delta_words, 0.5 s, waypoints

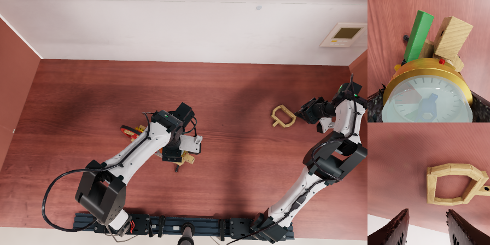R 498 864 403, -28 89 37, -75 4 -66, 41. L -36 815 221, 7 100 -3, -10 -3 -99, 79. Camera 934, -1 93 38, 100 1 0

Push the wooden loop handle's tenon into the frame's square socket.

R left 2 down 16 near 5 tipnear 3 cw 1 close 1 L right 0 tipaway 0 close 41
